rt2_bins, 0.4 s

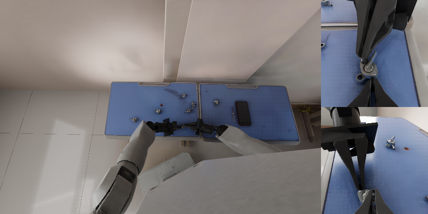R 316 -215 29, 63 73 -26, 77 -63 9, 4. L 325 -170 6, -30 -84 -45, -92 38 -9, 5. Base. Head -26 70. Camera 180 29 975, 31 -15 -94, -43 -90 0

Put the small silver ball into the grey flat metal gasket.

0 128 128 127 128 131 130 255 128 128 128 128 128 128 247 128 128 128 128 128
